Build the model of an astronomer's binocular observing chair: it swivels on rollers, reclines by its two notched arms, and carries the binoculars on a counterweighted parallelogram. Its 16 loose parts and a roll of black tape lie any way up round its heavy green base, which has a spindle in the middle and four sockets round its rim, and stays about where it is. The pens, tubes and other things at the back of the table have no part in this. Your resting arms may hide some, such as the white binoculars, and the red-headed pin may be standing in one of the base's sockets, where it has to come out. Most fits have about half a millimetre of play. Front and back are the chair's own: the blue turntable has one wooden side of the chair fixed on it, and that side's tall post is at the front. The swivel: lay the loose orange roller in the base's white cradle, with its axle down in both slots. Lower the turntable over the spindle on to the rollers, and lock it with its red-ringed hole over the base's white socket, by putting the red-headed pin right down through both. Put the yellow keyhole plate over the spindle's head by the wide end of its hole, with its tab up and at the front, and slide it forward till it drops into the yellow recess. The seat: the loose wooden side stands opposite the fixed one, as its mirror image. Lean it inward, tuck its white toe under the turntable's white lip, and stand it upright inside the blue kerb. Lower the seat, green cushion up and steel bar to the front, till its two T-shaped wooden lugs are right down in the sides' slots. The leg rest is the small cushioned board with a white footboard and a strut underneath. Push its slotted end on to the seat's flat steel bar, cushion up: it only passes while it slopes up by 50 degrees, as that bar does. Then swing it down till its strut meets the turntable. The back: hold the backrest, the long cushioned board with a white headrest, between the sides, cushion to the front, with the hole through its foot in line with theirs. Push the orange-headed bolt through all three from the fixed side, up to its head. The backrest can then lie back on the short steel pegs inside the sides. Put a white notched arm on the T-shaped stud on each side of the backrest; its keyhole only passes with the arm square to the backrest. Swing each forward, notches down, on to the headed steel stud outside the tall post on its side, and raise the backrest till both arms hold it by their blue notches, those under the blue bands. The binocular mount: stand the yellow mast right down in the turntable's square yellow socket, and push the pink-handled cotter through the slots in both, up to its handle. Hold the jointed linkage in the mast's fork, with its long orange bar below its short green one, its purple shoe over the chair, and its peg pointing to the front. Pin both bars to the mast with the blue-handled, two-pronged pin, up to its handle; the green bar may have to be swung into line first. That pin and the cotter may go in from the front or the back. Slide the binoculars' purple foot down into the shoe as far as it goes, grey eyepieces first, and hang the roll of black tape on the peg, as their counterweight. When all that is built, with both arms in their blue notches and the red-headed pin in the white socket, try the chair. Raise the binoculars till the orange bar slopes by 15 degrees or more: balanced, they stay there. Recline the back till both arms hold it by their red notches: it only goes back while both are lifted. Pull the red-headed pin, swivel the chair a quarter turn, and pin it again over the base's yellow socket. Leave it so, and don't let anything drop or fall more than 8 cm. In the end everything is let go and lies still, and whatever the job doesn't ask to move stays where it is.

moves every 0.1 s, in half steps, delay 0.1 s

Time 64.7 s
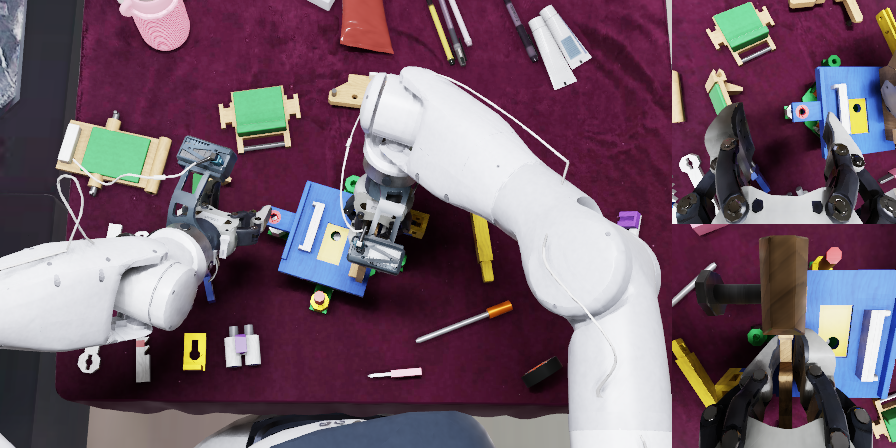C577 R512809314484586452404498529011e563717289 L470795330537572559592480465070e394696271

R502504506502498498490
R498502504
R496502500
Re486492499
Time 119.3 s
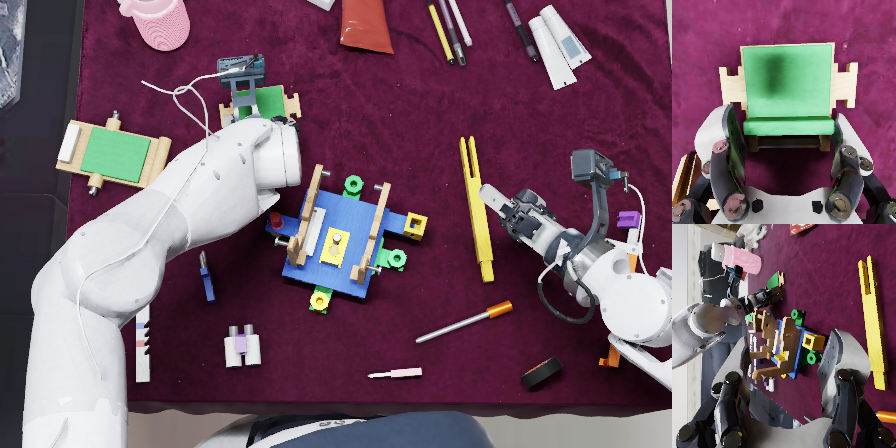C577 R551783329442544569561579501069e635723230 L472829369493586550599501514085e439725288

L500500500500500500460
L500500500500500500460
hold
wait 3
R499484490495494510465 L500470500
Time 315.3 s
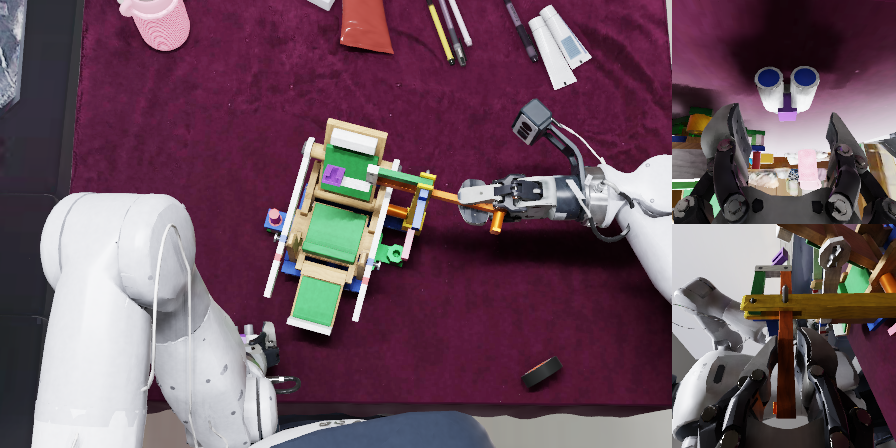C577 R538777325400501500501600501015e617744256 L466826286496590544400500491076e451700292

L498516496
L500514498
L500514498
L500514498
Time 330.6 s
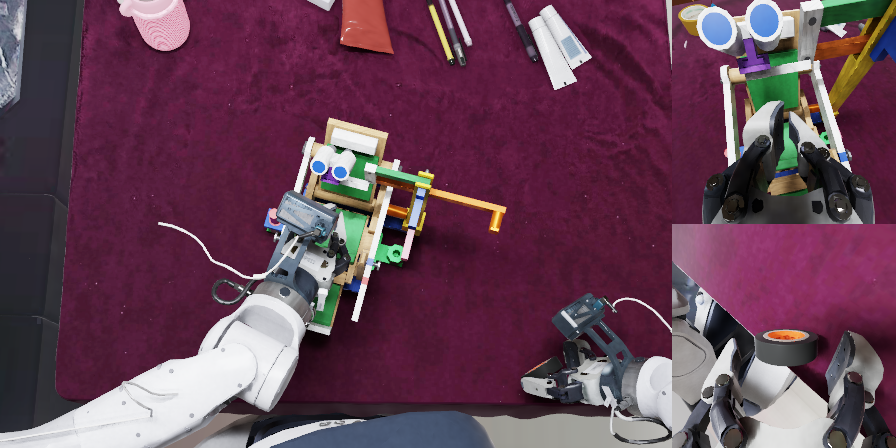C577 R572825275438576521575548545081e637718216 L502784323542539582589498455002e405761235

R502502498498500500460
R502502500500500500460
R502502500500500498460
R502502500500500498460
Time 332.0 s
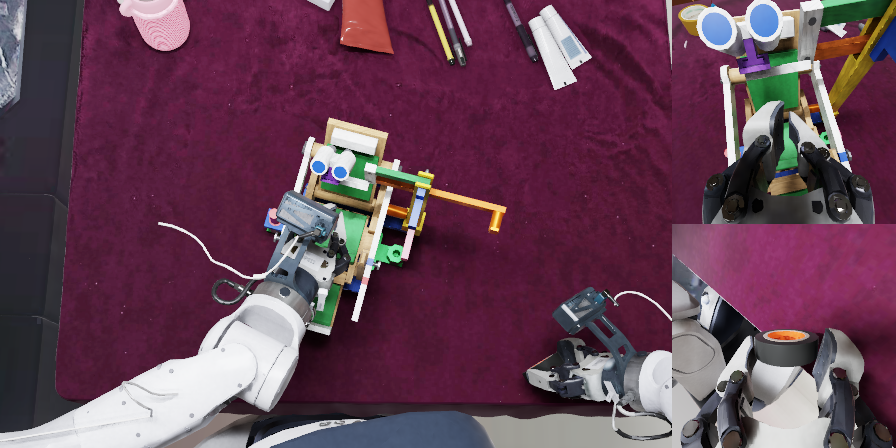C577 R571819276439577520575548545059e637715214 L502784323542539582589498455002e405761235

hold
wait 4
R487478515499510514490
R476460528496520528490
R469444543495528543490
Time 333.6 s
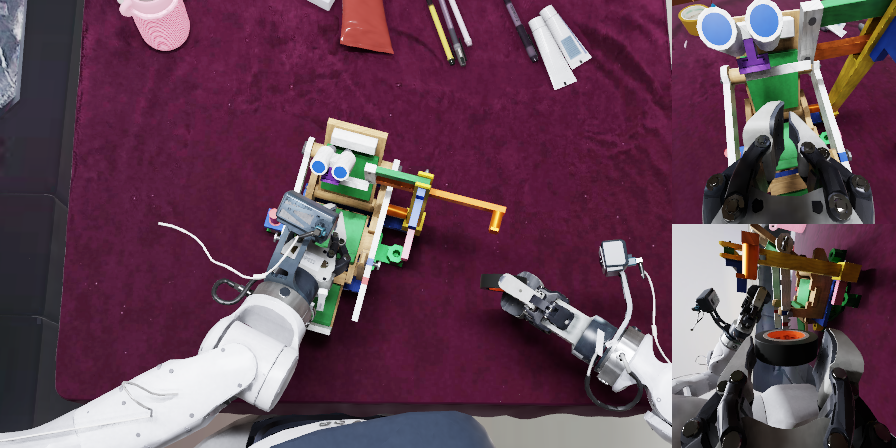C577 R551781304424510565517598505059e636720219 L502784323542539582589498455002e405761235

R475458562495520535490
R489476541499510518490
R495490514
hold
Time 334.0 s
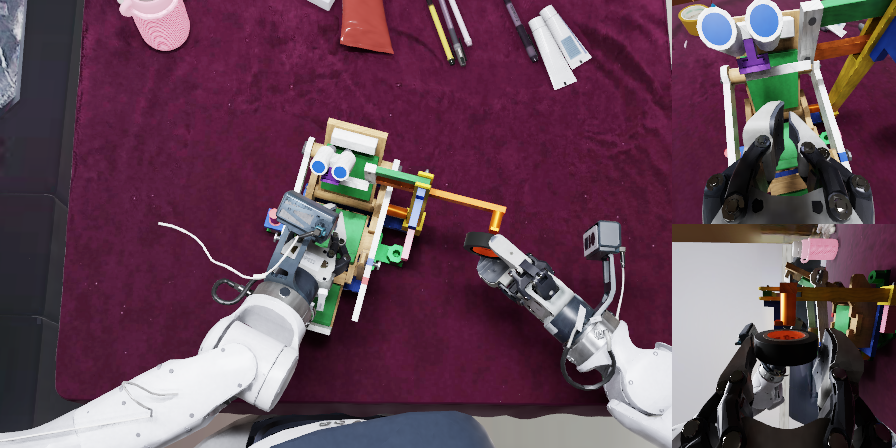C577 R548776311430500571503600502059e635725224 L502784323542539582589498455002e405761235

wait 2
R502498502498500498490
R504498502
R504496506
R503500510
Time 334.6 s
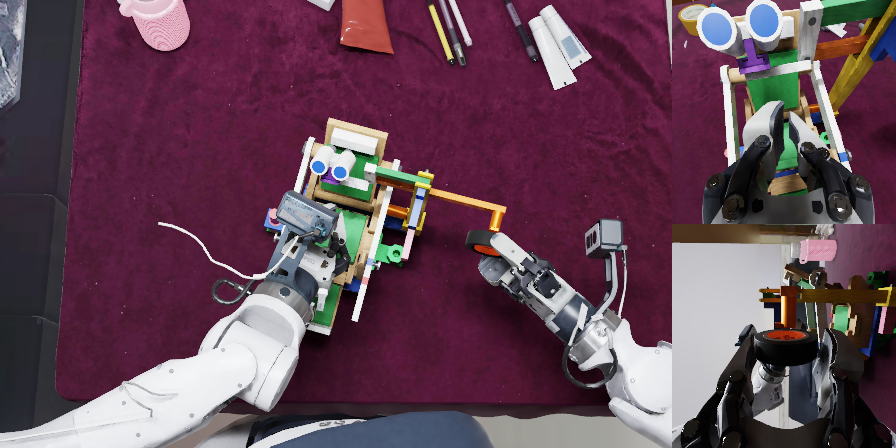C577 R548775312430501571503600501059e635724224 L502784323542539582589498455002e405761235

R503500512
R503500512
R505500514
R503502512
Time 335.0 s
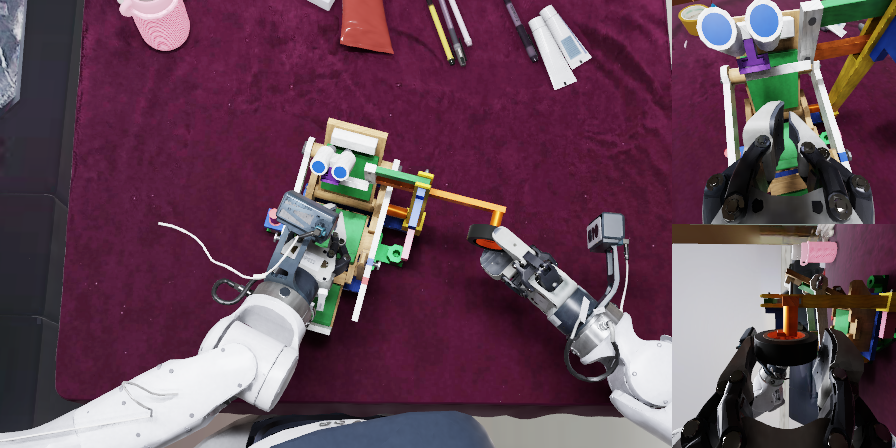C577 R549775314430501571503600501059e635725224 L502784323542539582589498455002e405761235

R503502512
R503502512
R505502512
R503502512
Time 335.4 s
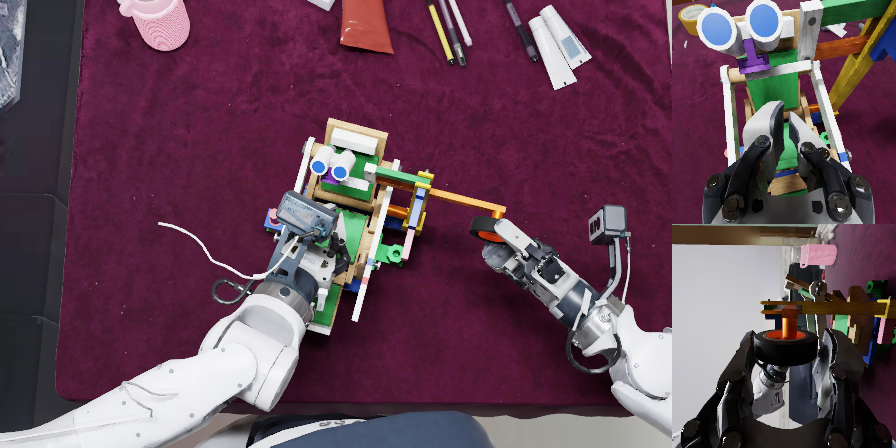C577 R549775316430501571503600502059e635725225 L502784323542539582589498455002e405761235

R503500514
R503500514
R503504510
R503508508
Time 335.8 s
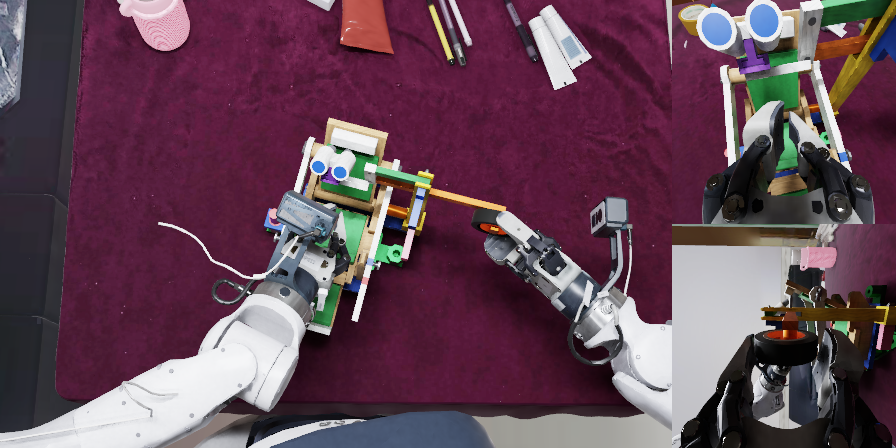C577 R550775319430501571503600502059e635726226 L502784323542539582589498455002e405761235

R502512504
R500512502
R500514500
R500516498
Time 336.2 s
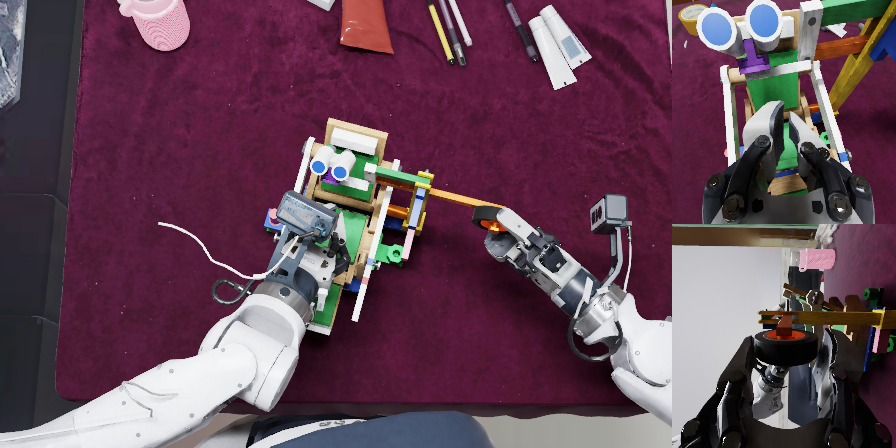C577 R551777320430501571503600502059e635727227 L502784323542539582589498455002e405761235

R500514496
R500508496
R500504498
R500504498
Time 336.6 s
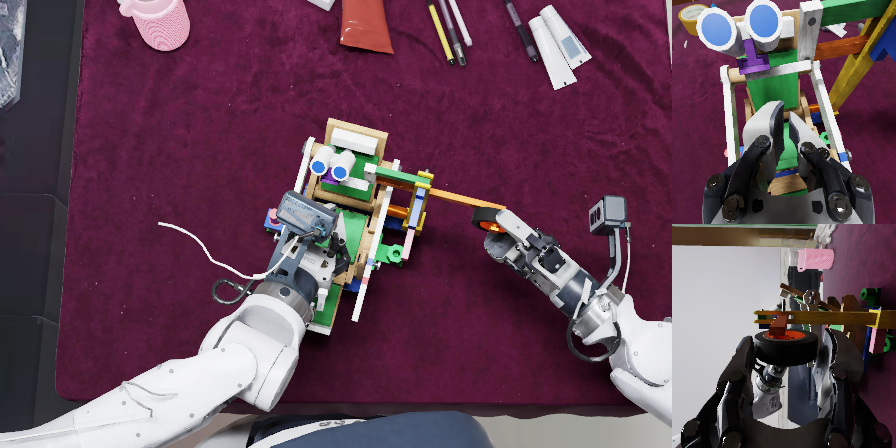C577 R551778320430501571503600502059e634727228 L502784323542539582589498455002e405761235

R500504498
R500504498
R500504498
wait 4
R500500500500502500514
R500500500500502500512
R498500498500500500510
hold
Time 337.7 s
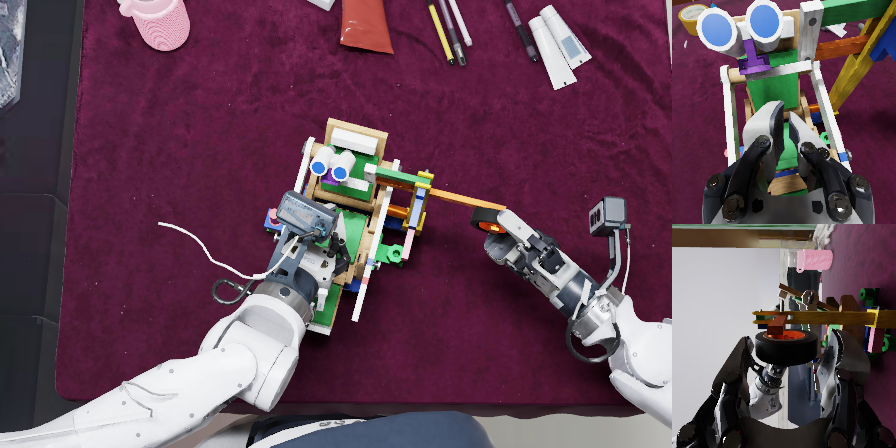C577 R551778320430501571503600501069e634727228 L502784323542539582589498455002e405761235

hold
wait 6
R518500480 L505506512
R539500461 L510514521500498498500
R542506444 L512518529
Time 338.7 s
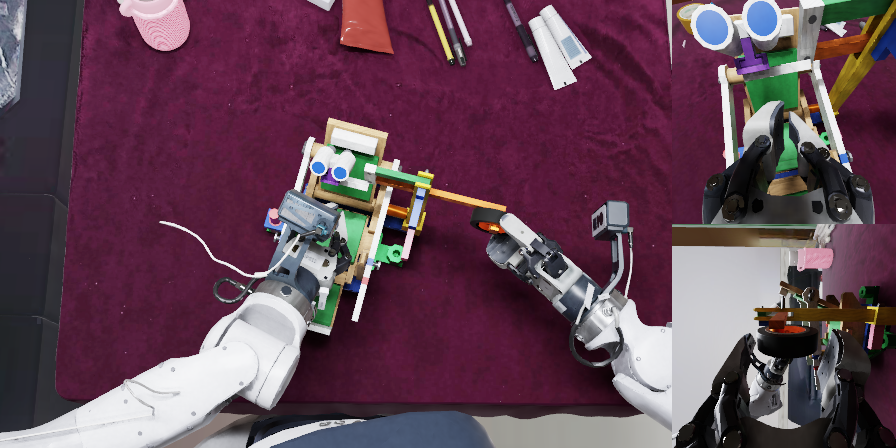C577 R554778316430501571503600502069e635726225 L503786325542539582589497455002e406762236

R531510435502500500500 L513518531
R518510448 L508512525502498500500
R487518463502500500474 L506506522
R455522469504500500474 L508506519
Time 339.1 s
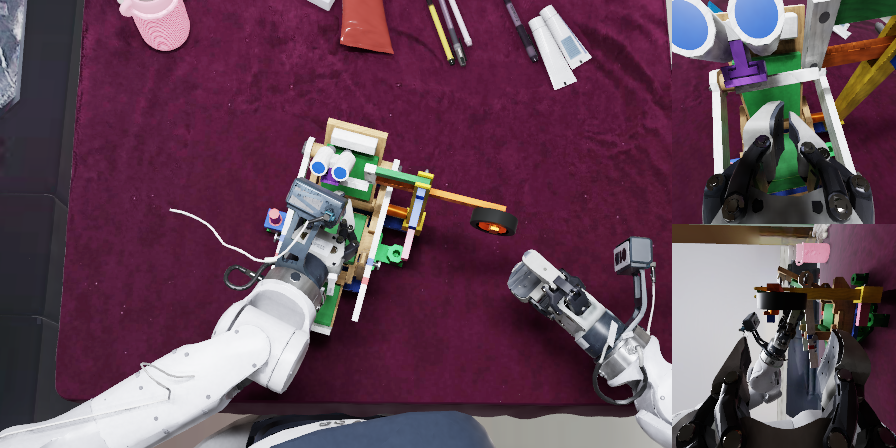C577 R557780306430500572504600504061e636723221 L505789329542539582590497456002e410764238

R437528463504500502483 L510506519500498498500
R456520473 L505502516
R456520473502498502500 L503502512
R450524472504500500500 L503500510
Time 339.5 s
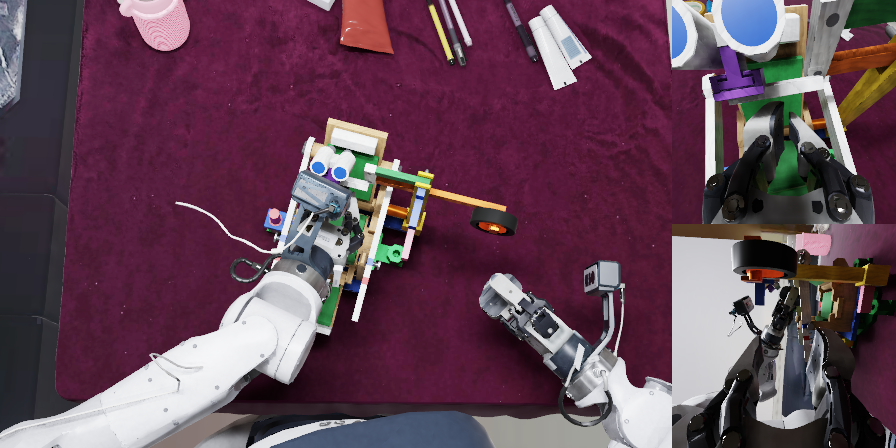C577 R548784301430498572504600506044e635727224 L506790332541539582590496457002e412764239

R439530465504500502500 L503502510
R458522475 L503500508
R458524475502498500500 L500500506
R452528472504500498500 L500498504
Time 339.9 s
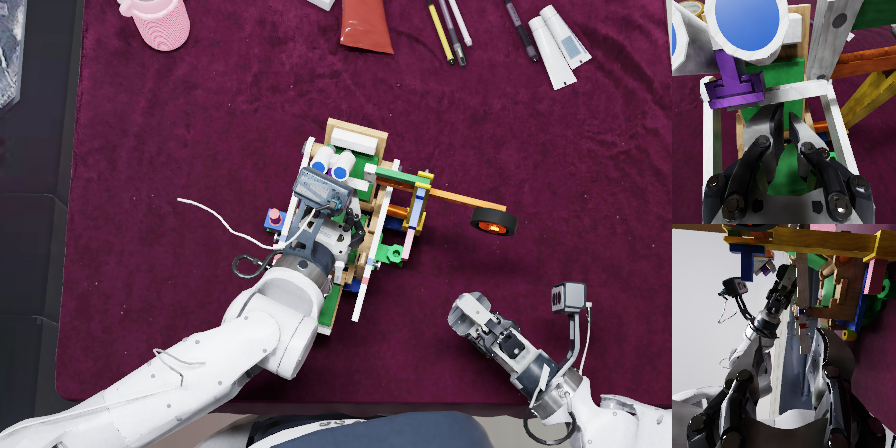C577 R538789295430496571504599510044e632735228 L506791333541539582590496457002e413765239

R439530465504500500500
R460522475 L500496502
R460524475502500502500 L500496502
R454526474504500500500
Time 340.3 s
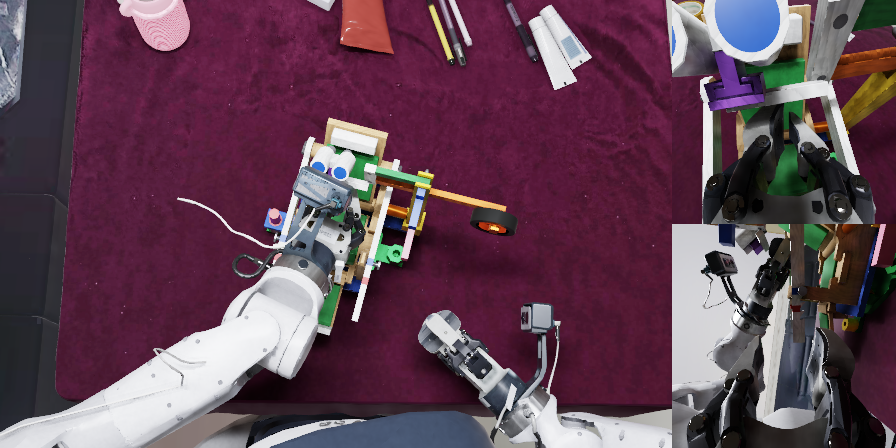C577 R529793290430494571505599513044e628743231 L506791333541539582590496457002e413765239

R450526472504498500500
R462522477
R477516488
R478508500
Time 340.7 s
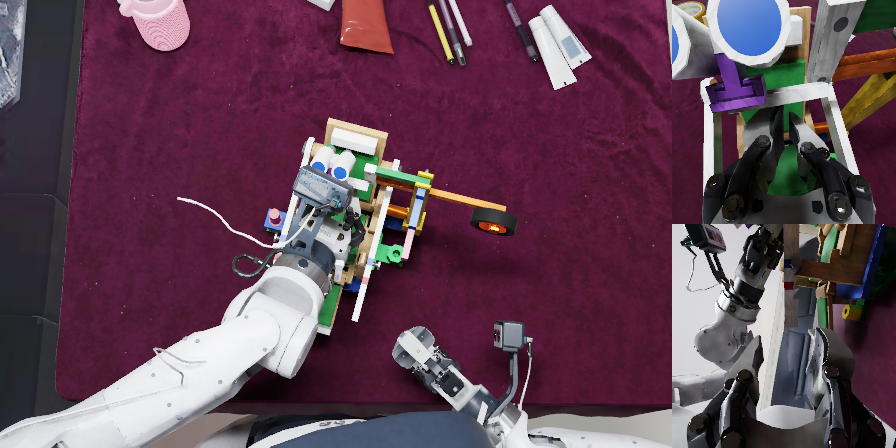C577 R521798285430492571505599515044e624750233 L506791333541539582590496457002e413765240

R478506506
R479504508502502502500
R483504509
R485502507
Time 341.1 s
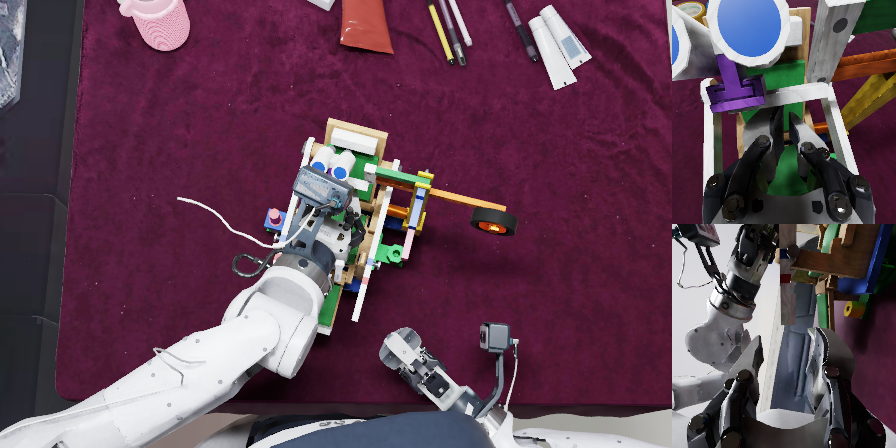C577 R516799285430492571504599516044e621753234 L506791333541539582590496457002e413765240

R487502507
R489502507
R489502507502500500500
R491502507
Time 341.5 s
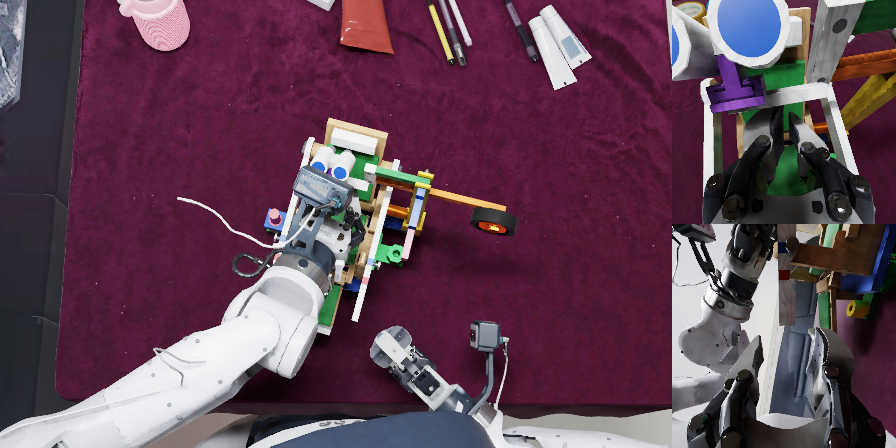C577 R513799286430491571504599516044e620755235 L506791333541539582590496457002e413765240

R494502504
R498500504
hold
hold
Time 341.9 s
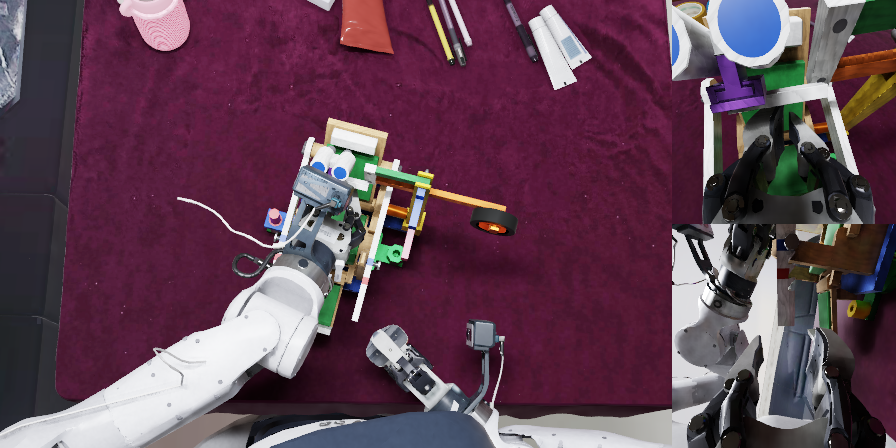C577 R512799286430491571504599517044e619756235 L506791333541539582590496457002e413765240

hold
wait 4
L498494500
L498490500502498500500
L498488500
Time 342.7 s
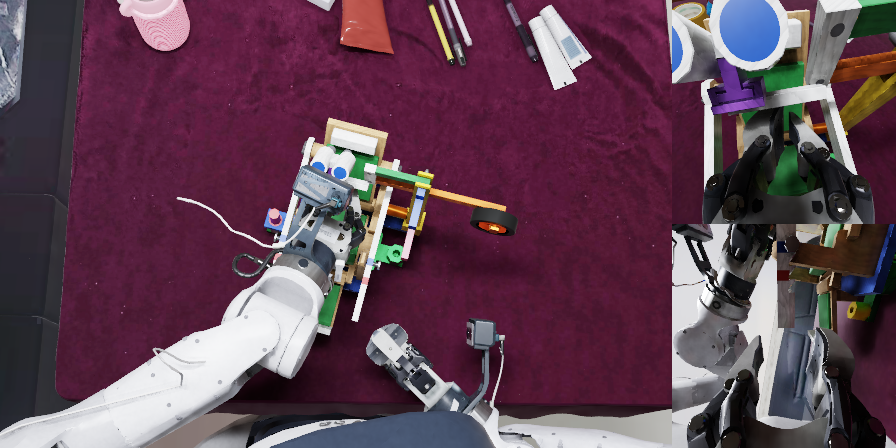C577 R512799286430491571504598517044e619756235 L506790333541538583590496457002e413765240

L500488498
L502484498
L500482498
L502480498
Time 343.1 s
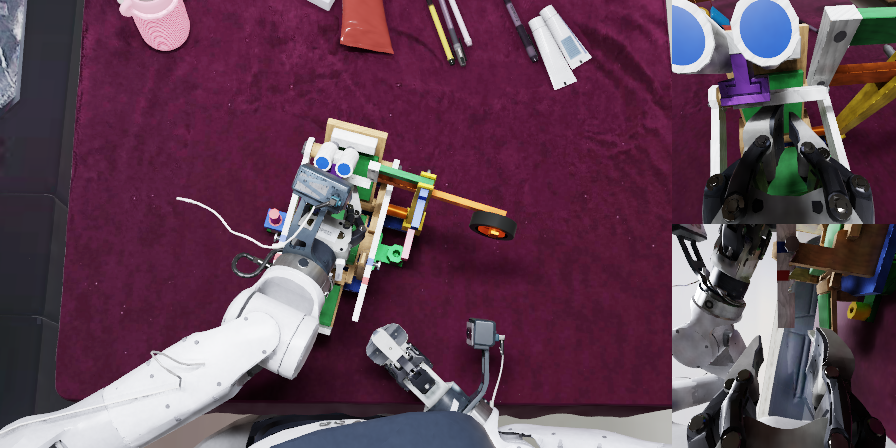C577 R512799287430491571504598517044e619756235 L506786333541538583591496458002e413764240

L502478500
L504478500
L506480498
L506484498
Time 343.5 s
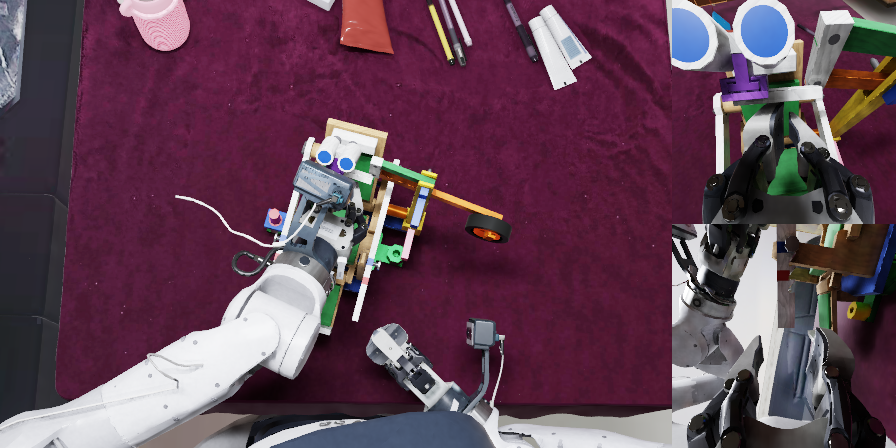C577 R512799287430491571504598517044e619756235 L507783333540538583591496458002e413764241

L508486497
L506492498
L504496498
L502506494
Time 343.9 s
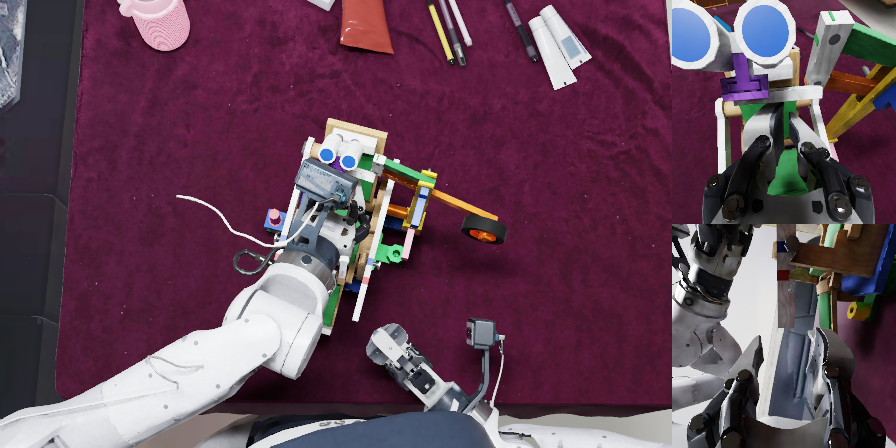C577 R512799287430491571504598517044e619756235 L507781333540538583591496458002e413764242

L501512490
L489510469
L478506450
L475486444498502498500
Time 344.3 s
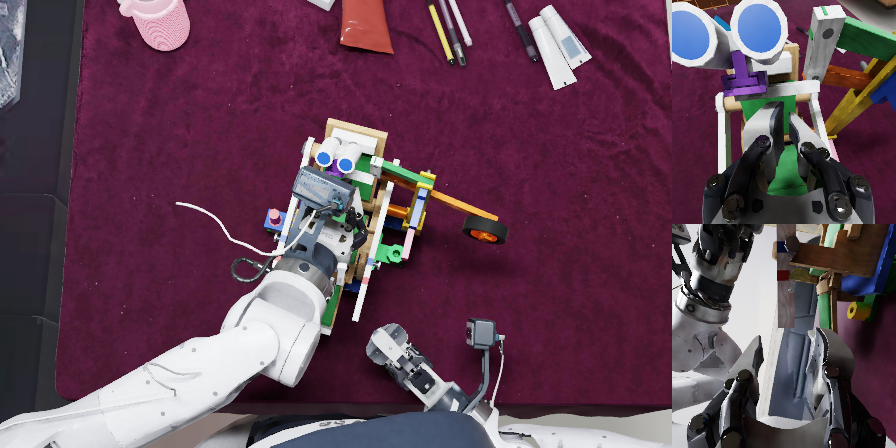C577 R512799287430491571504598517044e619756235 L505781328540537584591496458002e410763239

L478472448
L464462451486506479540
L452462448479510462540
L434462455476508454530
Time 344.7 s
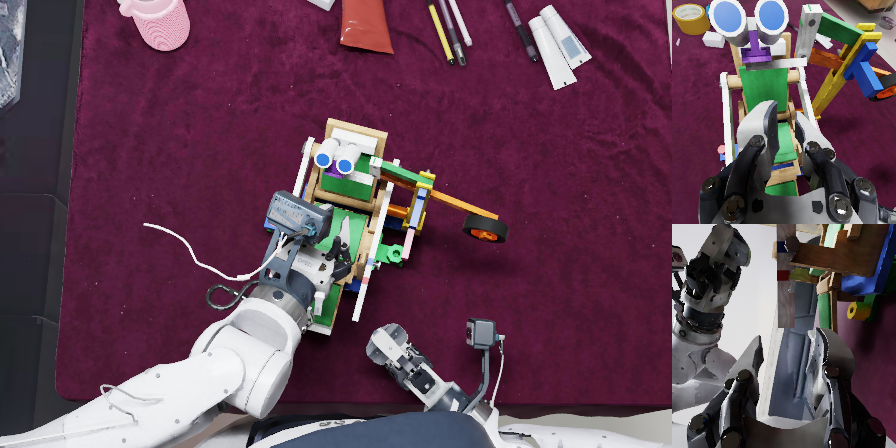C577 R512799287430491571504598517044e619756235 L501775319548538579588483455023e402759232

L432468455472510450510
L427484460472510448500
L427500462472510448500
L425536460470510450500
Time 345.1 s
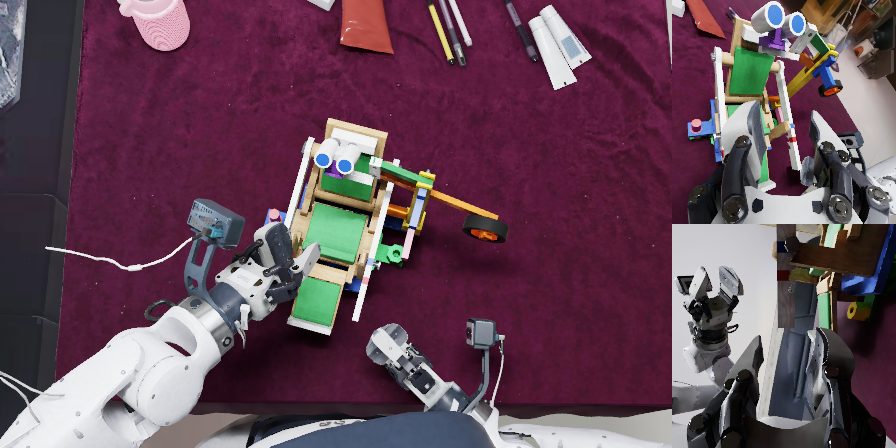C577 R512799287430491571504598517044e619756235 L488768308571527564564437455043e387746215

L425560460470510452500e467442467
L427592462468510454500e485472483
L433606463470510454500
L439618461468510454500
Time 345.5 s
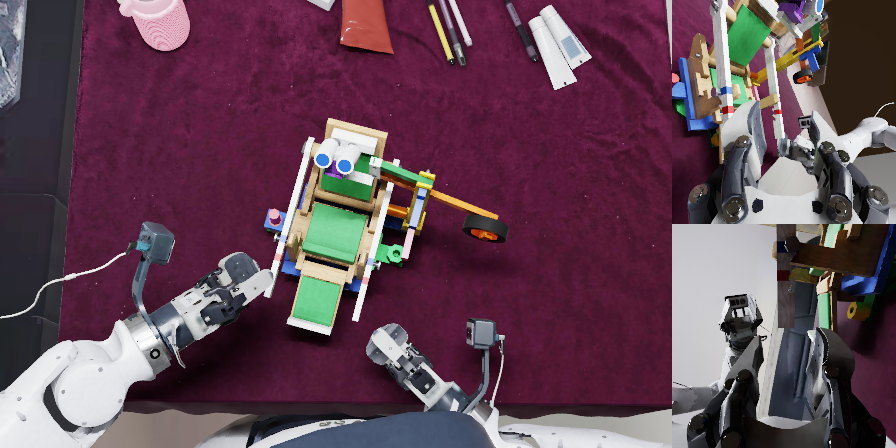C577 R512799287430491571504598517044e619756235 L475780300584509553531411466043e384740209

L445616462470510456500
L472594482477508466500
L500574498482506475500
L510536503491504487500
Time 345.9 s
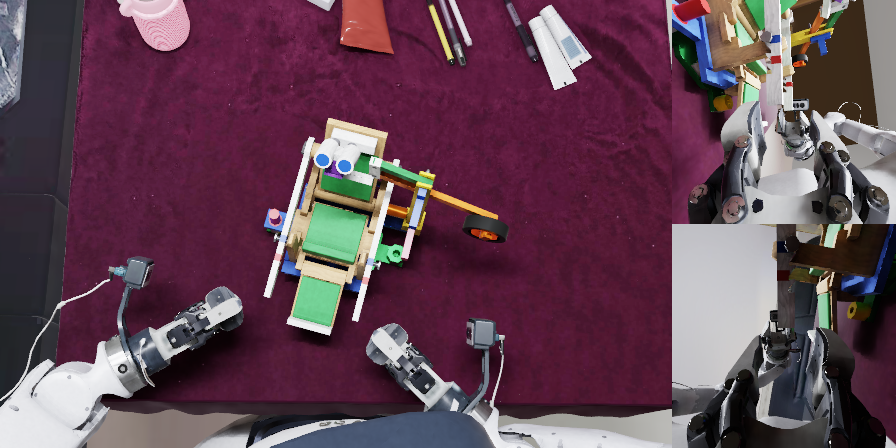C577 R512799287430491571504598517044e619756235 L469797296588494548504402481043e389748211

L504516502
hold
L502504496
L502504496
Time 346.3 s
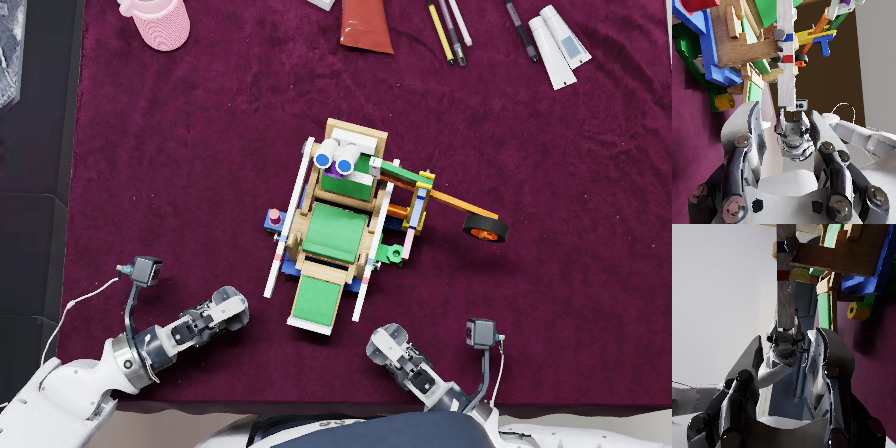C577 R512799287430491571504598517044e619756235 L470799297588493547502402482043e391751213

L502504496
L502504496
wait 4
R489498513 L517498507
R478498524 L529498514500498500500
R482494522 L525492514
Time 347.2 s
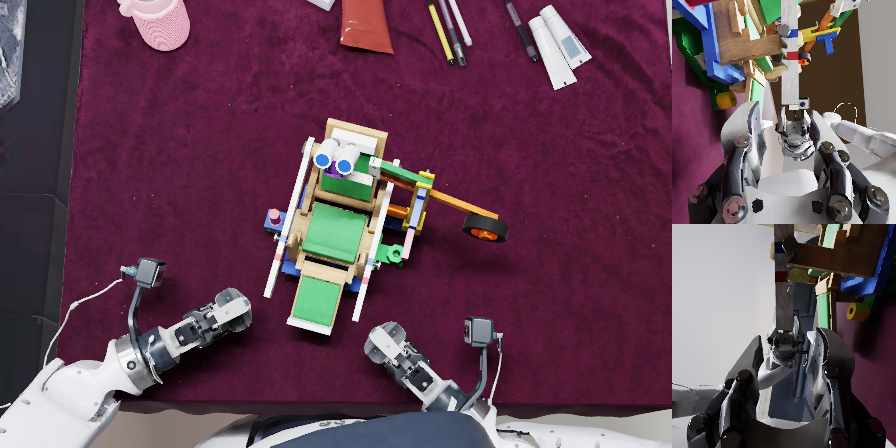C577 R510799289430491571504599516044e618757236 L472800297588494547503402482043e392752214

R485496517 L521492514
R485498517 L521494514
R483496517 L523492514e520518496
R487498515 L519494513e520518494
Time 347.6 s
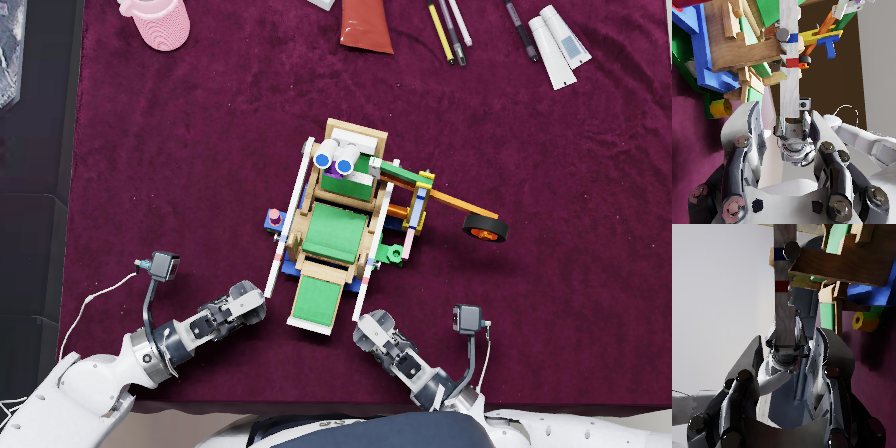C577 R507799292430491571504599517044e616758238 L477800299588494547503402482043e395754214

R493498509 L509494511
R493498509 L507496509
R491498509 L509496509
R491498511 L511494511
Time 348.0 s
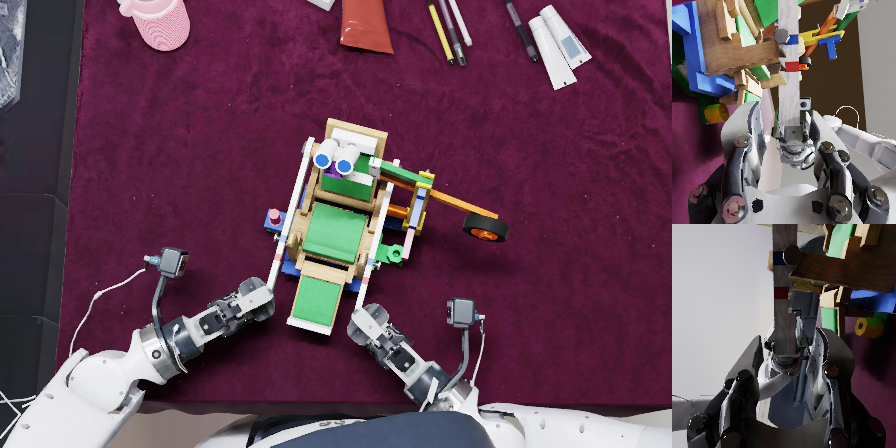C577 R505798294430491571504599517044e614759240 L479799300588494548503402482043e397756213

R493498509 L509494509
R495500506 L509494507
R496500502502500500460 L504496506502500500460e512508495
R500500502502500500460 L502496504502500500460e509508493
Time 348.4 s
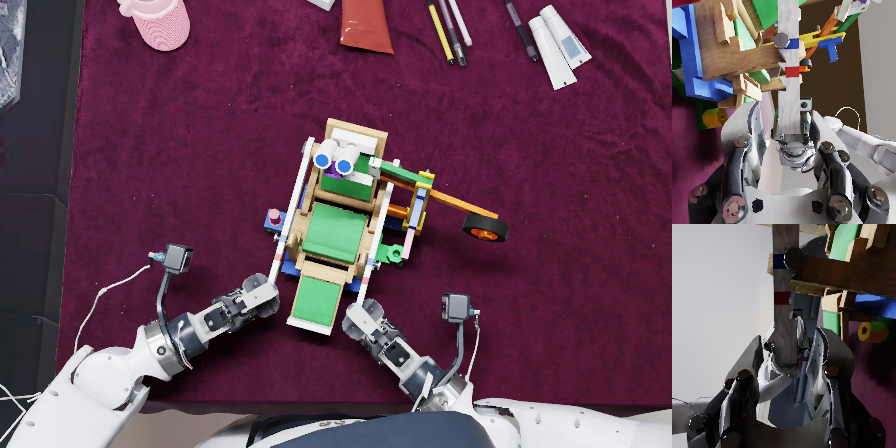C577 R504798295430491571504598517038e614760240 L480799301588494547503402482037e398757214

R500500500500500500469 L496498504500498500470
R502500500500500500481 L496500504500498500481
R502500500500500500481 L498500502500498500481
R502500500500500500481 L498500502500498500481
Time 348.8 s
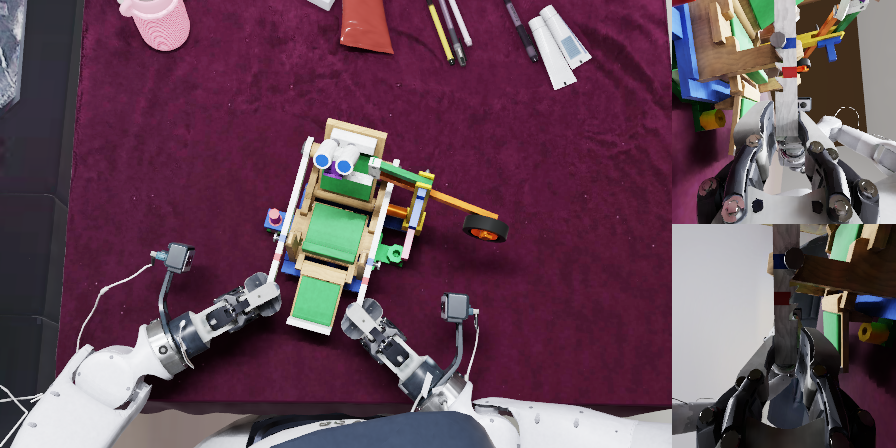C577 R504798295430491571504598517020e613760240 L481799301588493548503402481020e399758213

hold
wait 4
R500498498 L500498498
R498496498 L498496496498500500490
R498488496494500500490 L498488496494502500490
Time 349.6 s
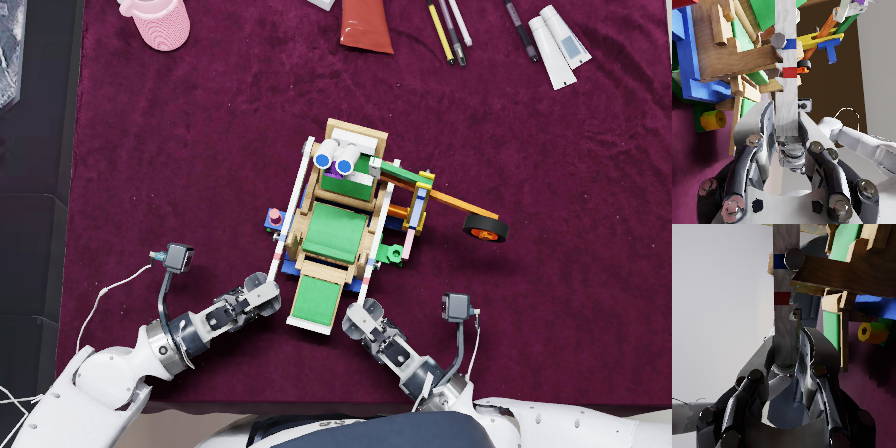C577 R504798295430491571505598517020e614759240 L480798301587494548503402482020e398757212

R498482496490500503490 L498482496490502503490
R498480498488500505490 L500482498490502503490
R498482500490500503490 L502482500492500503490
R500486506490498503490 L504486504492500503490
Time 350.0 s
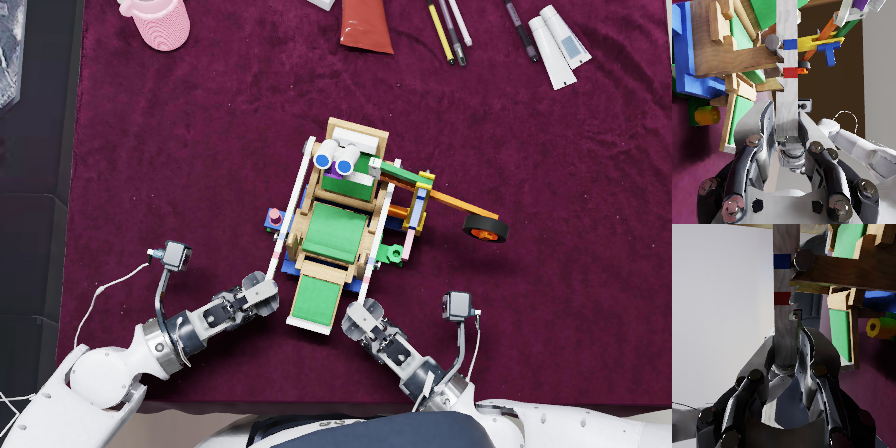C577 R504795295431495572503599510020e616758240 L480796302587499549505401489020e396755212

R501490512492498503490 L505488510492502503490
R501492514492500503490 L505490512492502503490
R501494512492500503490 L505490514494502502490
R503494512492500503490 L505490514494502500490
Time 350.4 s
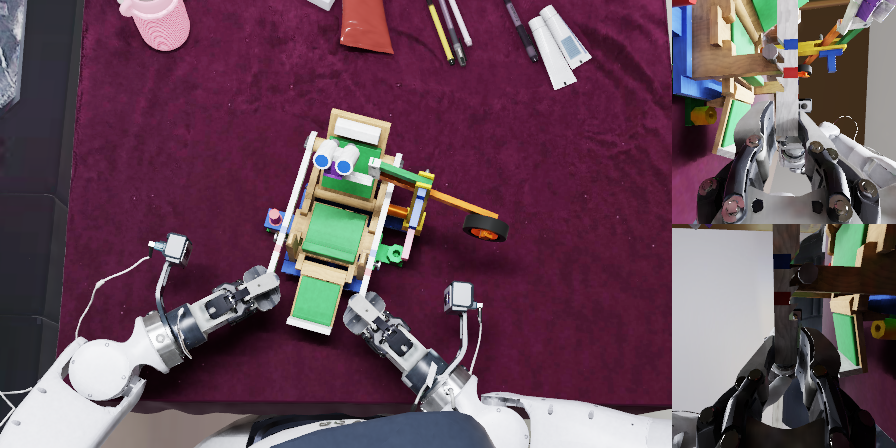C577 R505794297430497572501600505020e617756241 L481794304587503549506400495020e394754213

R503494512492498503490 L505492514494502500490
R503494512492498503490 L505492514494500502490
R501496512492500503490 L507492511494500502490
R499502508498500500490 L505496508
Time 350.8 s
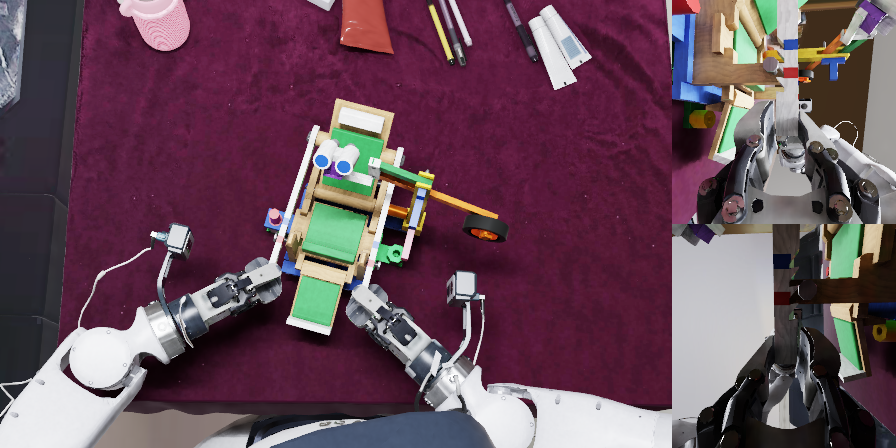C577 R506793300430501572499600498020e618754241 L482794307587508549508400501020e394754215

R498506504 L502502506504502500490
R498510502506500498490 L502508502506502498490
R498512502508500499490 L504510502508502497490
R498510500 L504508500506502498490
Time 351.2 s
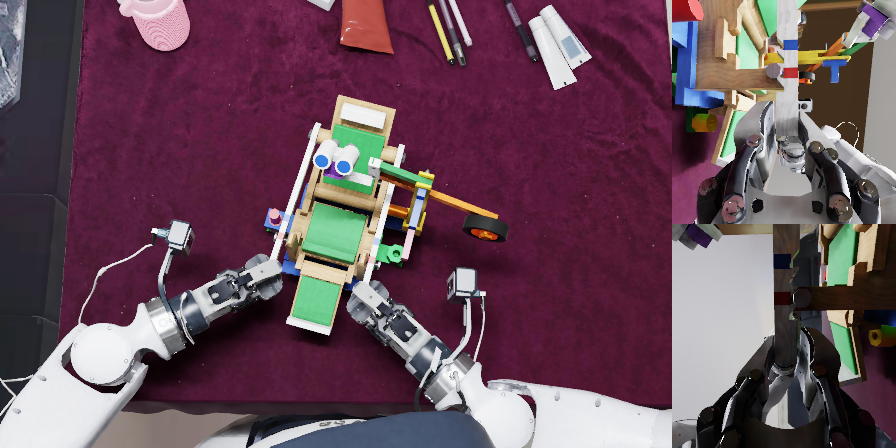C577 R506795301430499572500600501020e617755242 L481795308587506548507400498020e395755215

R498506500 L504504500
R498504500 L504502502
L504500500
L504498500
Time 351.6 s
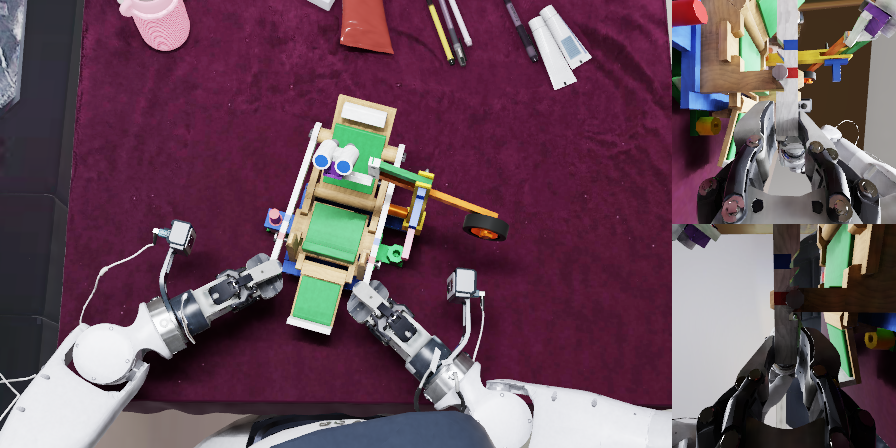C577 R506796301430499572500600502020e617756242 L482796308588505548507400497020e396756216

L504498500
L504498500
L504498498
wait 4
R500500500500500498515 L502500500500500500516
R500500500500500498515 L502500500500500500516
R500498500500500500513 L502500500500500500513
hold
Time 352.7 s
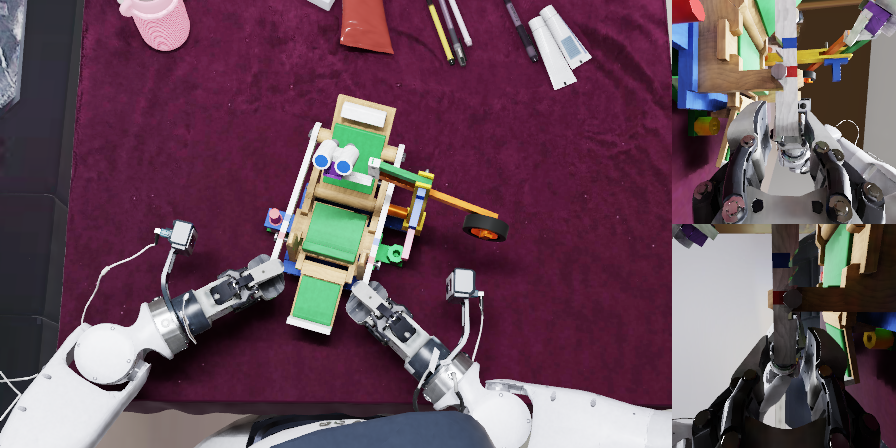C577 R506796301430499572501600502033e617756242 L482796308588504548507400497034e396756216

hold
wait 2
R515500485 L479498488
R532500469 L458498477
R546504454500504500500 L439502469502500504500
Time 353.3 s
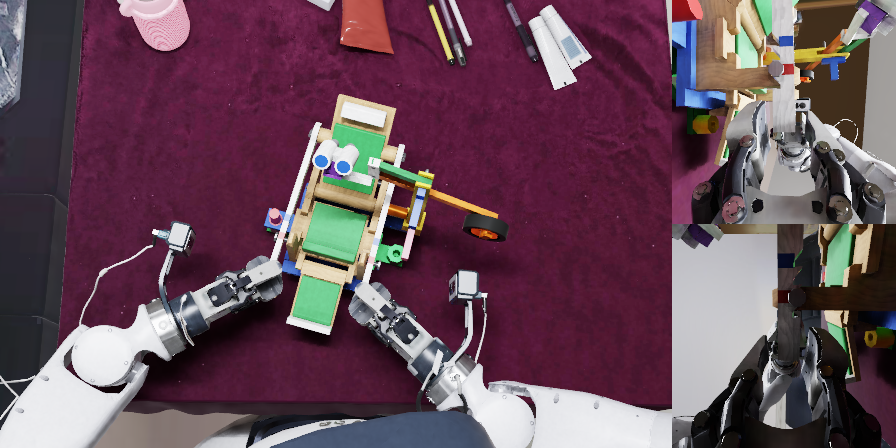C577 R508795300430498572500600502033e618755240 L480795306588504548506400497034e395754215

R554504447500508500500 L435502469504502506500
R563504439498520500500 L451508490518512521500
R571502434498528500500 L469512511531518536500
R563502435496528500500 L479508534542522545500e483484543
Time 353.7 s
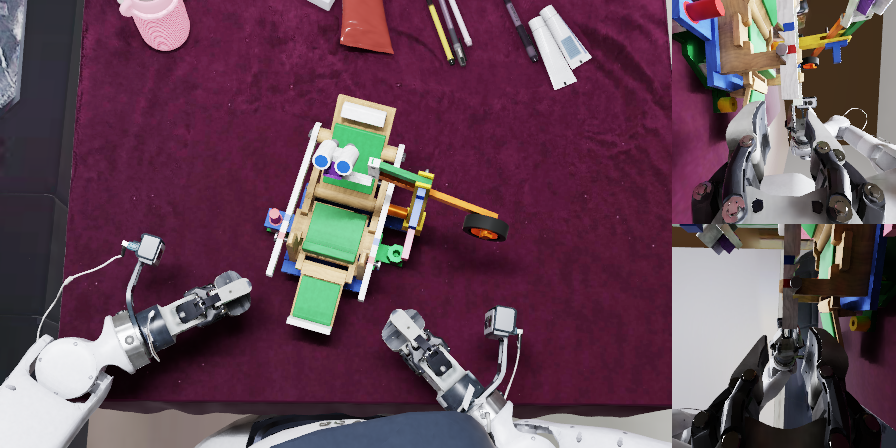C577 R520795290439497579501600504033e623751233 L471797302590509543516402487034e390749214

R560504443496528500500 L483508539544524547500e486486547
R531504465496516500500 L489508541544526547500
R507506483 L495510541544524547500
L495508543546524546500
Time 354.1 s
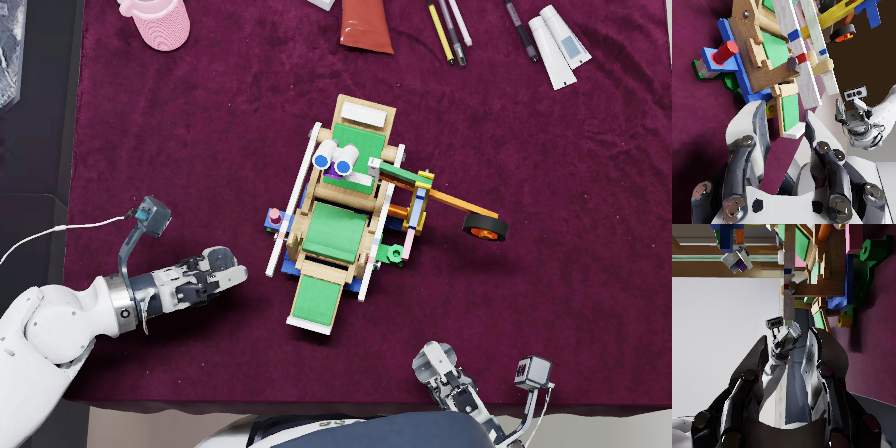C577 R529795282451499587501600502033e625750226 L468800309590531531543425449034e388747223

L497506542546526544500
L502504544546526544500
L503506542544526545500e499490542
L505506542544526545500e499490542
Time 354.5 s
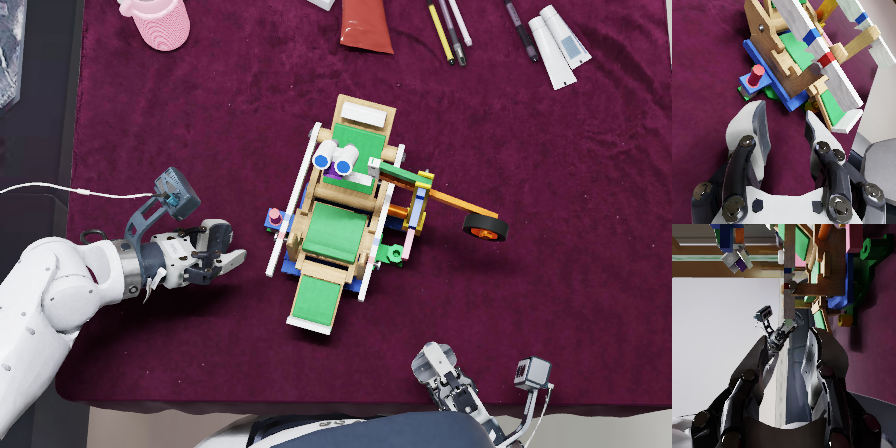C577 R529795282451499587501600502033e625750226 L468803317583549529551458425034e389747229

L503510542544526547500
L517518539535520535500
L533526535526516526500
L524520518511508513500
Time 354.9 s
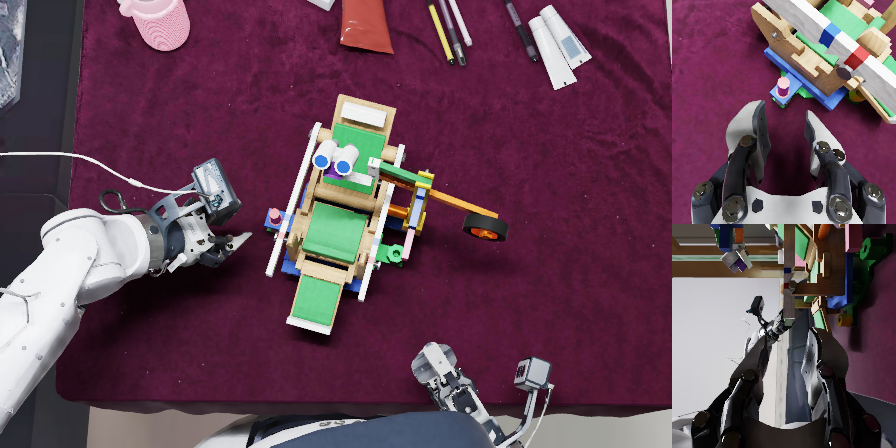C577 R529795281451499587501600502033e625750226 L470807326569564532543500410034e391748236

L508506505
L496502502
L496502500
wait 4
L511514507500502500500
L521524512500504500500
